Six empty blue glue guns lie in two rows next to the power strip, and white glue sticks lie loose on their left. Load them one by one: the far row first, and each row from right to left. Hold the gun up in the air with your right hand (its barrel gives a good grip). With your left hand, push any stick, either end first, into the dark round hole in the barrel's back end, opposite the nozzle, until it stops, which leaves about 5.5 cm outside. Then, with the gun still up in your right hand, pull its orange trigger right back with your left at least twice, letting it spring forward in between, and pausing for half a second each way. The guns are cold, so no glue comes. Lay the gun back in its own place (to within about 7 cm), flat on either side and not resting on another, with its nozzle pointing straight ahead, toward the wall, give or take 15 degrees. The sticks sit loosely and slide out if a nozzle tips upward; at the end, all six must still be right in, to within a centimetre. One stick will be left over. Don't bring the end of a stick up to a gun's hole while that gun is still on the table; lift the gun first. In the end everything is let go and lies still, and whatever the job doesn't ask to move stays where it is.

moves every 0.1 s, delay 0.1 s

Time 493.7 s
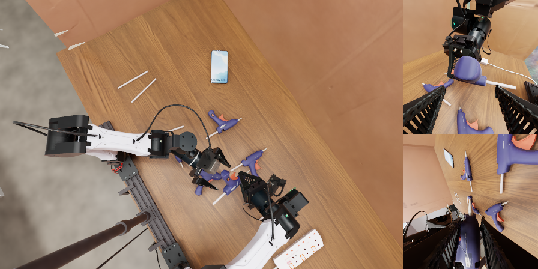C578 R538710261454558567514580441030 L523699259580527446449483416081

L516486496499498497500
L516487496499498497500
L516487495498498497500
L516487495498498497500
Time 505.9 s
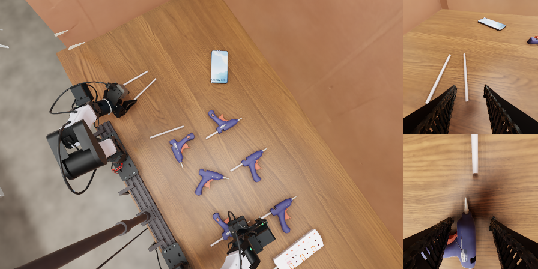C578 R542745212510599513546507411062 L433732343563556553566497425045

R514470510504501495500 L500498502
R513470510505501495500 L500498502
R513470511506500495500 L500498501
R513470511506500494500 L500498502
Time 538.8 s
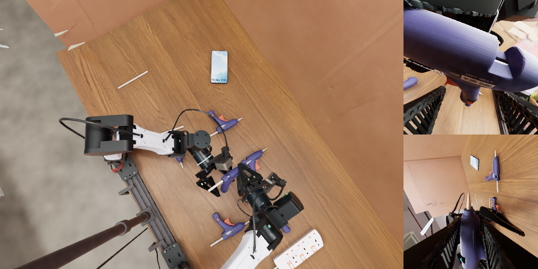C578 R534695267458534584497592461031 L525705251559512420438444445082

L511489504500497497500
L509491503500497498500
L506494502500498499460
L502497502500499499460
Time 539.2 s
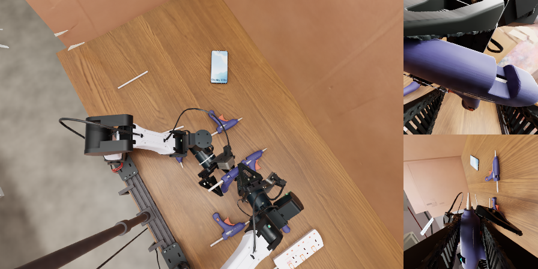C578 R534695267459534584497592461031 L528703252561511422438445444062

L501499501500500500460
L499497499500501499474
L499497500500501499485
R499498500 L500498501500500499489
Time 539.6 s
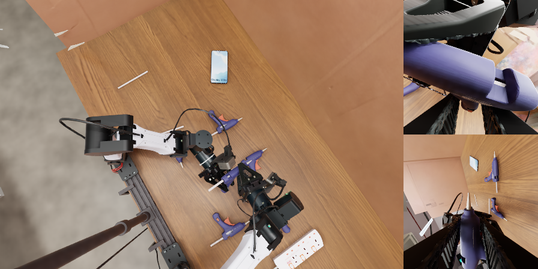C578 R534695268459535584497592461031 L528703252561512422439444444029

R499498500 L500498501500500499489
R499498500 L500498500500500499489
R499498500
R499498500
R499498500
R499498500
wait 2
L500499500500500499540
L500499500500500499540
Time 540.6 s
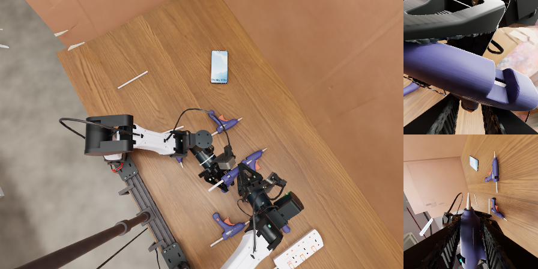C578 R534694268458534584496592461031 L528702252561511422438445444044

L499501500500500500528
L499503500500500502506
L499503500
L499502500
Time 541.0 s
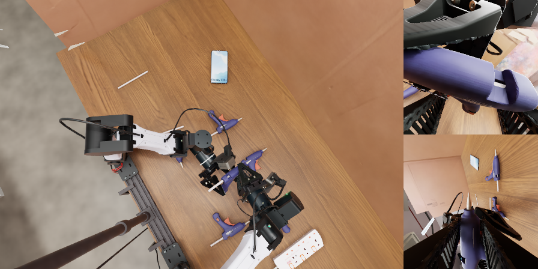C578 R534694268458534584496592461031 L528702252561510422438446444072

hold
hold
hold
hold
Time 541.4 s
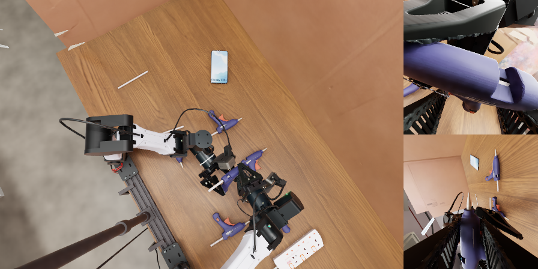C578 R534694268458534584496592461031 L528702252561511422438445444072

hold
hold
L500499500500500499460
L500499500500500499460
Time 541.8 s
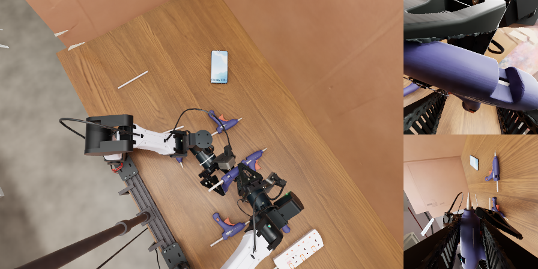C578 R534694268458534584496592461031 L528703252562512422439444444052

L499499499500501499466
L500499500500500499484
L500499500500500499489
L500499500500500499490
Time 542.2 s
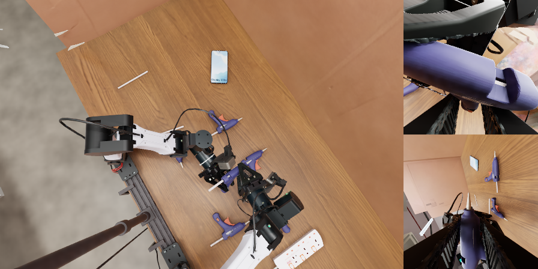C578 R534695268459535584497592461031 L528703251561511422439444444028

L500499500500500499490
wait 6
L500500500501500499540
L500500500501500500540
L500502500500500501527
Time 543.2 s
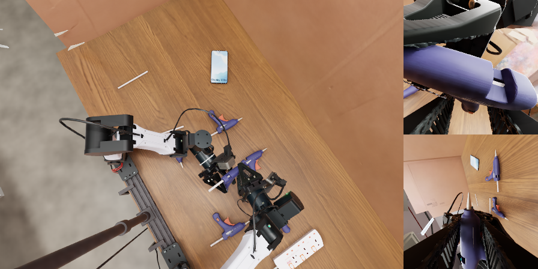C578 R534694268458534584496592461031 L528702251561510422437446444067

L500503500500500502506
L500503500
L500503500
hold
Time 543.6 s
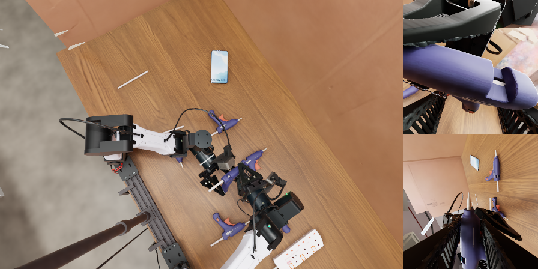C578 R534694268458534584496592461031 L528702251561511422437446444072

hold
L492499511
L484497522
L475495531500499500500
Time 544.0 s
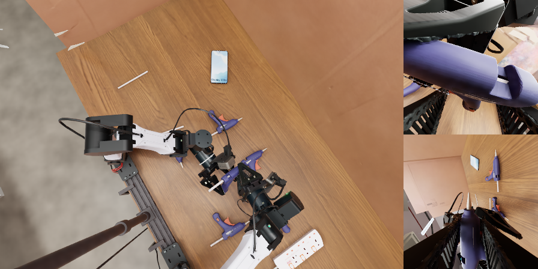C578 R534694268458534584496592461031 L527701254562511422438446443072

L468499532501499501500
L465503531501499502500
L473504520
R497505500498500497490 L472507518503499502500
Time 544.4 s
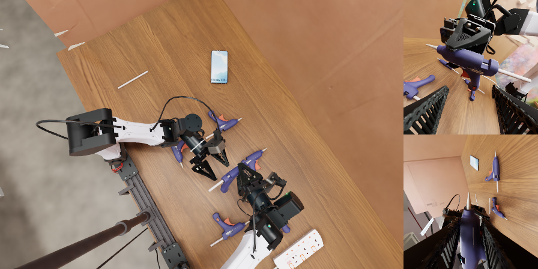C578 R534694268459534584496592461031 L519699266566512426441446439072

R495509500496499496490 L468511520504496504500
R493512500494499494490 L464511528506493502500
R495509500496499494490 L474507520505495499500
R495511500495499492490 L474511519505495500472
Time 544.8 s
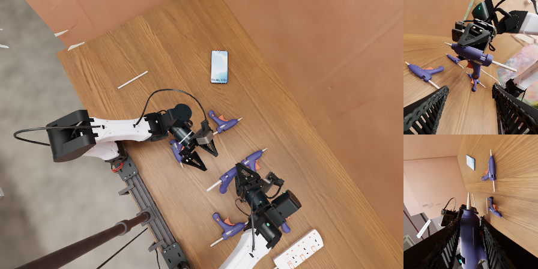C578 R533697268459540582500590456031 L511700274571518432449447433072

R493514499493499491490 L470516521505494503472
R490517499491498489490 L465518526506492503487
R493512499493499490490 L474512517506495499500
R494512498492499489490 L474513517507495499500
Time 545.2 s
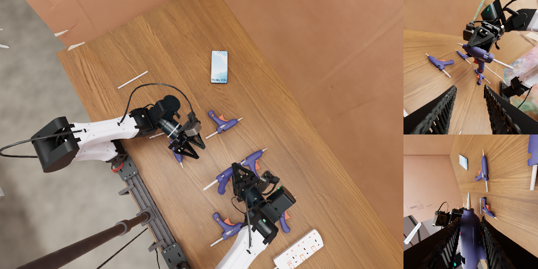C578 R530703268461551577508585448031 L501703283577525441460448425045

R493513498491499488490 L470516519505494502500
R492516498490498487490 L466517524506492501500
R495512498492499489490 L475512516506496498500
R495513497492500489490 L475513516507496498500
